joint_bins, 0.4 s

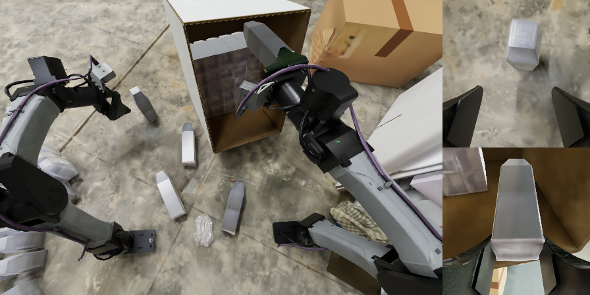R joints 25 73 68 -2 6 -89, 411 -178 392, 94 32 -11, 10 3 99, 49. L joints 13 109 92 -39 42 48, 470 325 171, 57 -55 -61, -73 -68 -7, 87. Camera 54 -6 728, 37 -4 -93, -5 -100 3

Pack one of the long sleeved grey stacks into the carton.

120 166 154 129 129 128 22 113 158 148 126 127 129 255
